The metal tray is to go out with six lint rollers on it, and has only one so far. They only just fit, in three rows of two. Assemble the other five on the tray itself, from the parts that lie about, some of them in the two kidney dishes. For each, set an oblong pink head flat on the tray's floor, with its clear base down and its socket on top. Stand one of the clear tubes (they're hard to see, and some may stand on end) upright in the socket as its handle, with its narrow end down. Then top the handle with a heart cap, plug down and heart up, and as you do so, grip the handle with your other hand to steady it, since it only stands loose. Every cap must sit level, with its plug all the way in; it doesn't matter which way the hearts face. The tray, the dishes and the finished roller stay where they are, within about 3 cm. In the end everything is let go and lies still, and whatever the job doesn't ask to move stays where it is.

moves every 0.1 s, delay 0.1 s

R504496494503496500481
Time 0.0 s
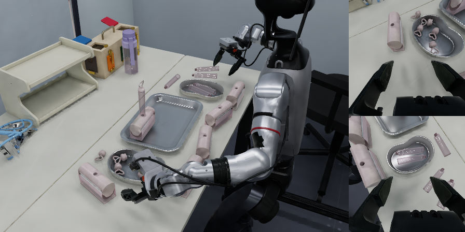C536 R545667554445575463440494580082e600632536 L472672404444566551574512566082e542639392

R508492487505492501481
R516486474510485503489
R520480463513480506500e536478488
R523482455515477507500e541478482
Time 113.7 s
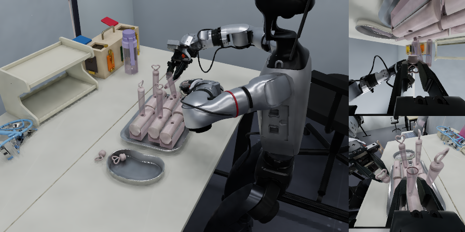C536 R495649506459537417413512548019e556620534 L507652497465545583408500461020e511620417

R497493499500499503490
R498493499
R498493499
R498493499
R498493499
R498493499
R498494499
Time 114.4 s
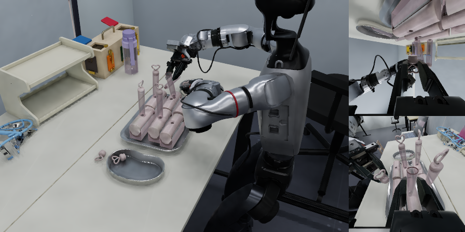C536 R494649506459536416413511548019e555620533 L507652497465545583408500461020e511620417

R499495500
R499497500
hold
hold
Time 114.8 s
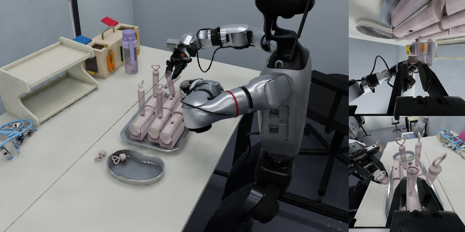C536 R494648506459536416413510548019e555620533 L507652497466545583408500461020e511620417

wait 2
R503500500
R506499500501500499490
R503500499
R498503497
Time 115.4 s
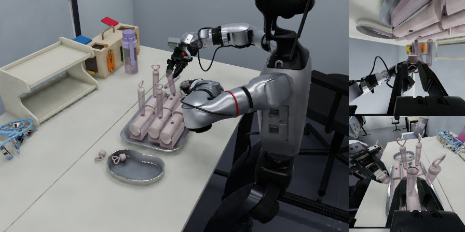C536 R495647506459536416413510548019e556620534 L507652497466545583408500461020e511620417

R495505496
R495505498
R496505499
R497506499
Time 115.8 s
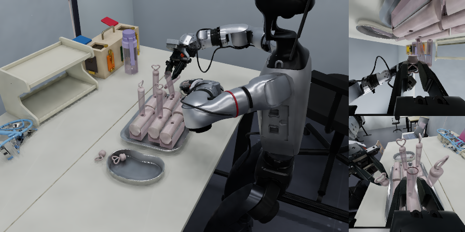C536 R493648504459536416412510547019e555620533 L507652497466545583408500461020e511620417

R498506500
R499506500
R500506501
R501507501
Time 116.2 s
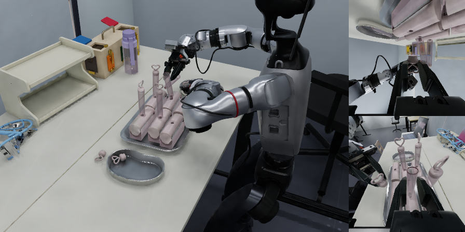C536 R492649504459536416413510547019e554621532 L507652497466545583408500461020e511620417

R501507501
R501507500
R501506500
R501506500500500500490
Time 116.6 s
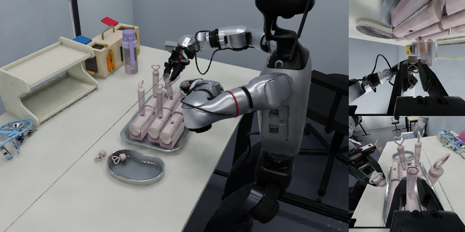C536 R492649504458536416413510548019e554621532 L507652497466545583408500461020e511620417

R503505501498500502490
R504505502497500503490
R506505503495500505490
R507505505494500507490
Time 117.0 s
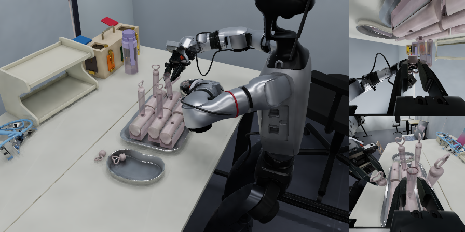C536 R493649504458532415412507547019e554623532 L507652497466545583408500461020e511620417

R505505503495500505490
R506506503496501505490
R507506504495501506490
R506506503496500505490
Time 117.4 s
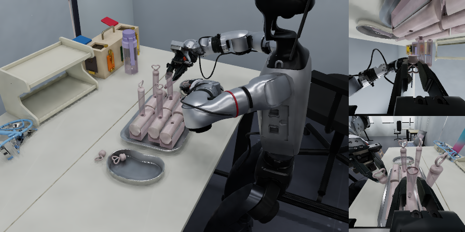C536 R494649505455522413411501546019e556626533 L507652497466545583408500461020e511620417

R504506502
R502507501
R502507501
R502507501
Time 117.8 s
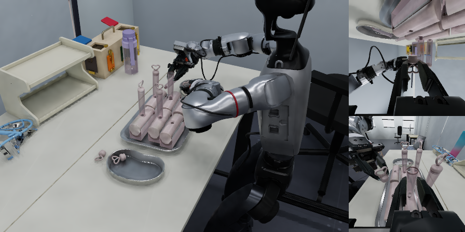C536 R495649506455518413411498546019e557627533 L507652497466545583408500461020e511620417

R502507501499501497490
R502506500500501497490
R502506500
R502506500
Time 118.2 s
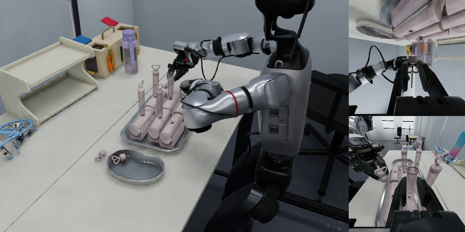C536 R495649506454517413411498546019e557628533 L507652497466545583408500461020e511620417

R502505501
R502505500
R502504500
R501504500
R501504500
R502504500
R502504500
R502504500
R501504500
R501504500
R502504500
R502497500
R502490500
R503488500504499494490
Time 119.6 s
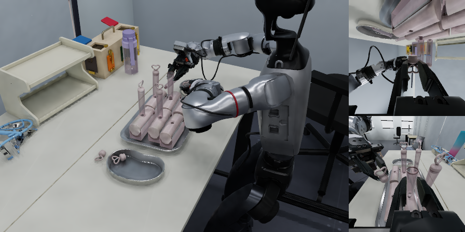C536 R495650506453518413412500547019e558627533 L507652497466545583408500461020e511620417

R502484500506499492490
R501481499508499491490
R502483499508500490490
R501487499505500494490
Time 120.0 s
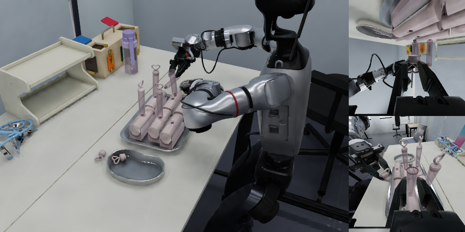C536 R497647507457532416413508548019e559621535 L507652497466545583408500461020e511620417

R499491497
R496495497
R494495496500499504490
R494495496500499505490
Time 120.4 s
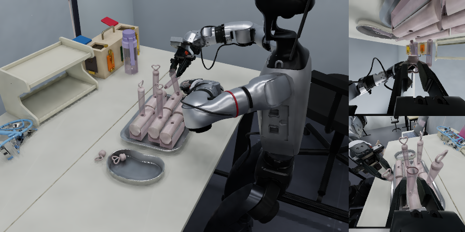C536 R497647507459537417413513548019e559619536 L507652497466545583408500461020e511620417

R495495497500499505490
R495495497500499504490
R494494497500499504490
R495494498500499504490
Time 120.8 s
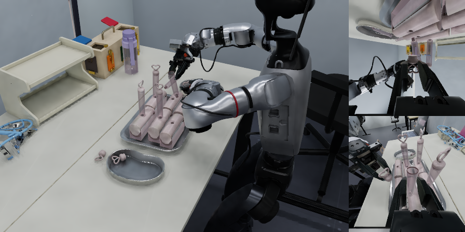C536 R496649506459538417413512548019e558620535 L507652497466545583408500461020e511620417

R496492498499499505490
R497491498499499504490
R497491498499500504490
R497491498499500504490
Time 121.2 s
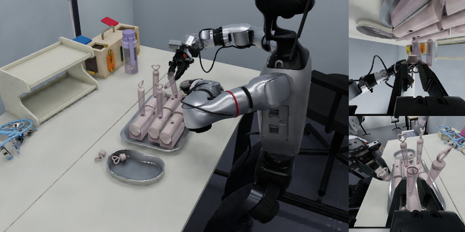C536 R496650506459537417413511548019e557620535 L507652497466545583408500461020e511620417

R497491498499499504490
R498492499499499503490
R498493499
R499495499
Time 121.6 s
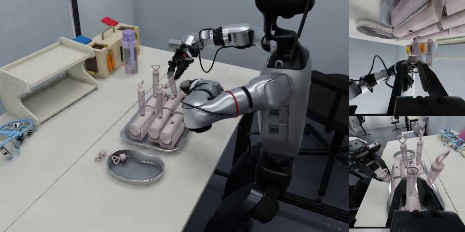C536 R496649506458536417413510548019e557620535 L507652497466545583408500461020e511620417

R499496499
R499498500
hold
hold
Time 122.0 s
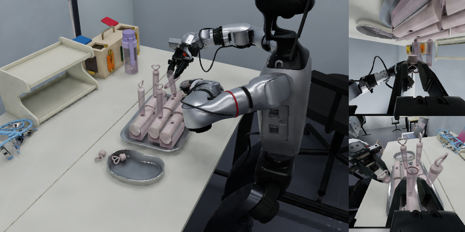C536 R495648506458536416413509548019e557620535 L507652497466545583408500461020e511620417

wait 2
R502500500
R504500501501500498490
R502501499
R498504497
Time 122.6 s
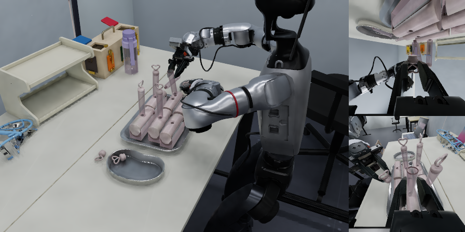C536 R496647506459536416412509547019e557620535 L507652497466545583408500461020e511620417

R496506497
R495506497
R496506500
R497506500
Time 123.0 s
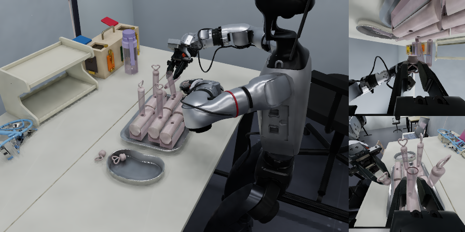C536 R495648504459536416412510547019e556620534 L507652497466545583408500461020e511620417

R499507501
R500507501
R501507501
R501509501
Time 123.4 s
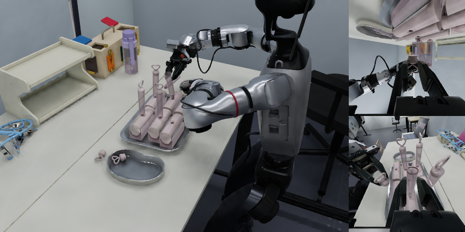C536 R494648504459536416412510547019e555621533 L507652497466545583408500461020e511620417

R501508501
R500508501
R501507501501500500490
R501507501
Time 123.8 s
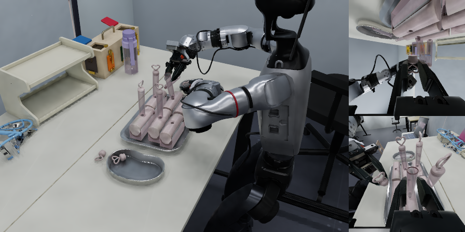C536 R493649504459535416412510547019e555621533 L507652497466545583408500461020e511620417

R503506502499500502490
R504506503498500503490
R506505504496500506490
R507505504494500507490
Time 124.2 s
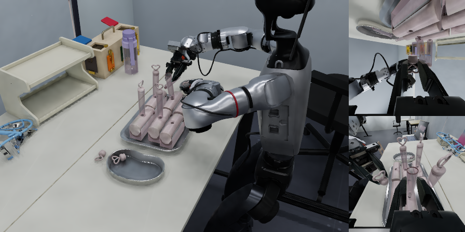C536 R494649504458531415412506546019e556623533 L507652497466545583408500461020e511620417

R506505503496501505490
R506506503496501505490
R507507504496500505490
R506507504496500504490
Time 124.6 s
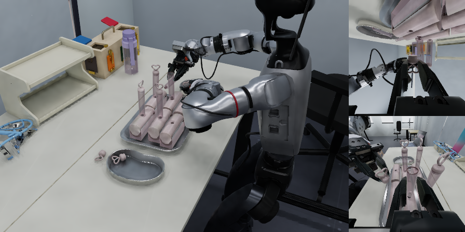C536 R496649505455522414411501546019e558626534 L507652497466545583408500461020e511620417

R504507503
R503507501
R503507501
R503507501
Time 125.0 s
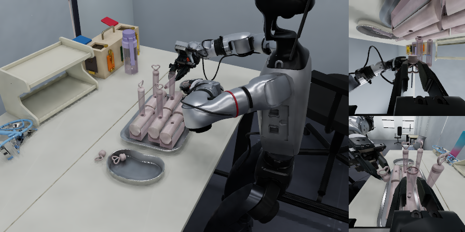C536 R496649506454518413411498546019e559628534 L507652497466545583408500461020e511620417

R502507501
R502507501
R502506501
R502506500
R502505500
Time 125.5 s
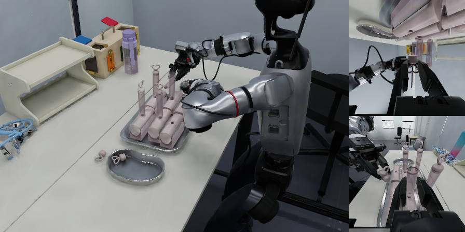C536 R496649506454517413411498546019e559628534 L507652497466545583408500461020e511620417

R502505500
R502505500
R501505500
R502505500
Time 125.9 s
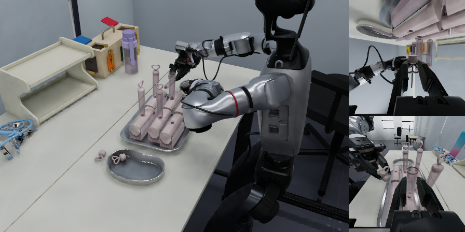C536 R496649506454517413411498547019e559627534 L507652497466545583408500461020e511620417

R502504500
R501504500
R502505500
R501505500
R501504500
R501497500
R502491500
R503488500504500494490
R503486501507500492490
R502483498508498491490
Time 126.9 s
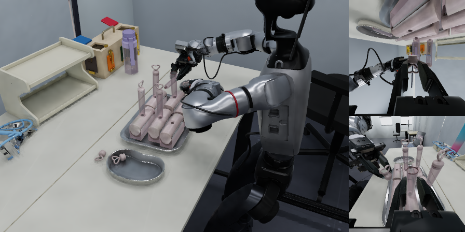C536 R498649507454524414412504548019e560625535 L507652497466545583408500461020e511620417

R502484498508498490490
R501489498505499494490
R499491498
R496495496
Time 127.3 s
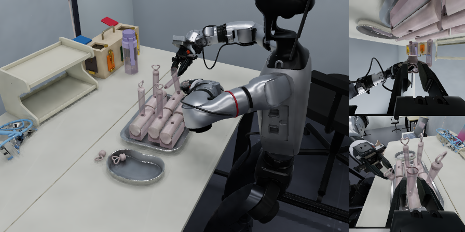C536 R499647508458536417413511548019e561619537 L507652497466545583408500461020e511620417

R494496496500499503490
R494496496499499503490
R495496498499499504490
R494495497500499504490
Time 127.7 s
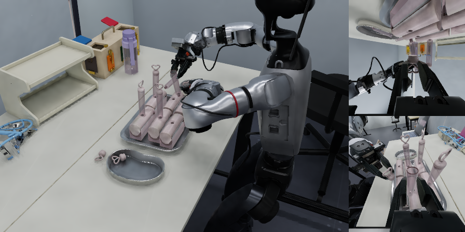C536 R498648507459537417413512548019e560619536 L507652497466545583408500461020e511620417

R495494497500499505490
R495494497500499504490
R495492498499499505490
R496491498499499504490
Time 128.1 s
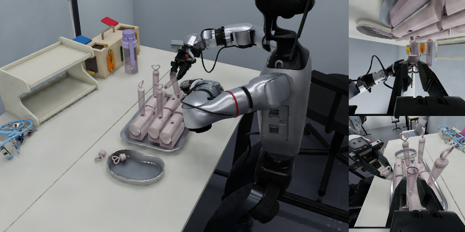C536 R498650506459537417413512548019e559620536 L507652497466545583408500461020e511620417

R496490498499499504490
R497490498500499504490
R497490498500499504490
R497490498500499504490
R497491498499499504490
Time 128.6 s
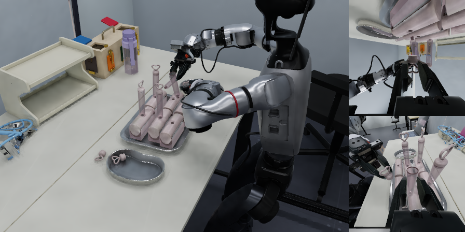C536 R498650506459537417413511548019e559620535 L507652497466545583408500461020e511620417

R497493499499500503490
R498495499
R499497499
hold
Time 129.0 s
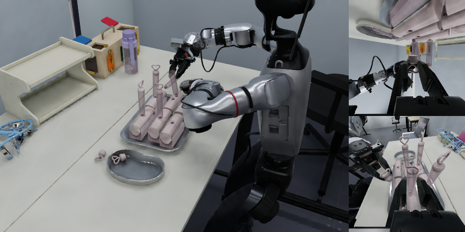C536 R497648506459536416412509547019e559620535 L507652497466545583408500461020e511620417

hold
hold
hold
R498502497501500499490
R497503494501500498490
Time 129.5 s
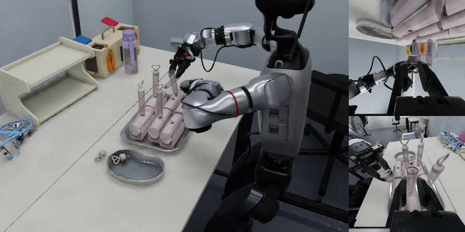C536 R497647506458535416412509547019e559620535 L507652497466545583408500461020e511620417

R496504493
R496506494
R496506497
R497506499
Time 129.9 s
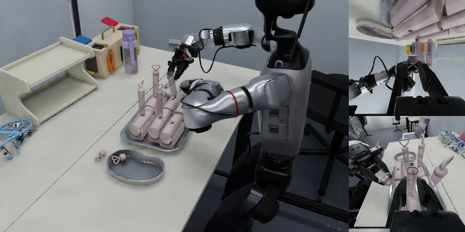C536 R495648503459535416412510547019e557620535 L507652497466545583408500461020e511620417

R499507501
R500507500
R500507500
R501508500
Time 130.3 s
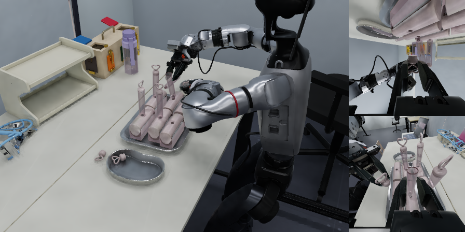C536 R494649503458535416413510548019e556621534 L507652497466545583408500461020e511620417

R501508500
R501507500
R501507500
R501506500
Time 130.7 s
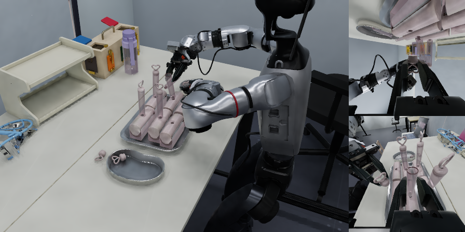C536 R494649503458535416413510548019e556621534 L507652497466545583408500461020e511620417

R502506500499499502490
R504506501498499504490
R505506503496500506490
R506506505494500507490
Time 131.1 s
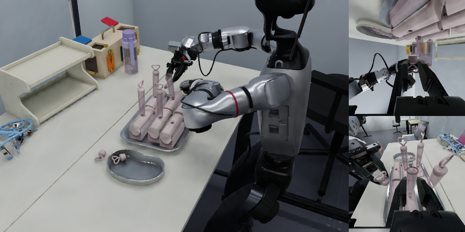C536 R494649504457532415412507547019e557623534 L507652497466545583408500461020e511620417

R505506504496500505490
R506506504496500505490
R507507504496500506490
R506506503496500505490
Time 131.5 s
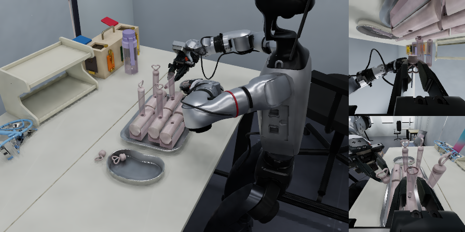C536 R496649505455522413411502546019e558626534 L507652497466545583408500461020e511620417

R504507502
R503507501
R502507500
R502507500
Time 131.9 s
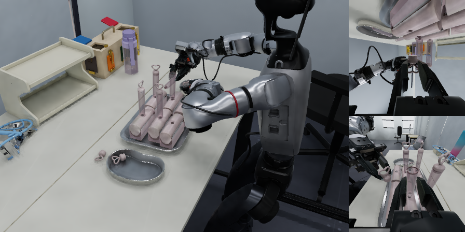C536 R497649506454518413411499546019e559628534 L507652497466545583408500461020e511620417

R502507500
R502507500
R502506500
R502506500
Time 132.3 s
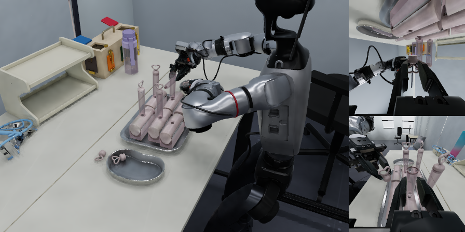C536 R497649506454517413411499546019e559628534 L507652497466545583408500461020e511620417

R501505500
R501505500
R501505500
R501505500
R501505500
R501505500
R502504500
R502505500
R502505500
R501505501
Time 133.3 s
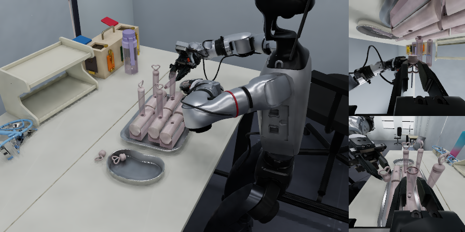C536 R497649506454517413411498546019e559628534 L507652497466545583408500461020e511620417

R501505500
R502498500
R502491500
R503488501504500494490
R503486501507499491490
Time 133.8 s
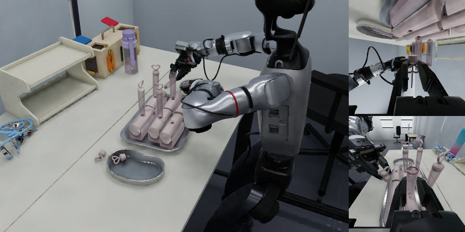C536 R497649506454520414412502548019e560626535 L507652497466545583408500461020e511620417

R502482500508499491490
R504486499508499489490
R502490499505499493490
R500493498503499498490
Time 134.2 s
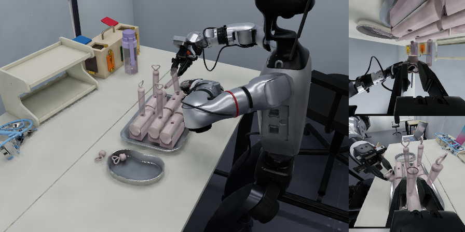C536 R499646507457534416413509548019e561620537 L507652497466545583408500461020e511620417

R498497497
R496497496500499503490
R496497497500499503490
R496497497500498503490
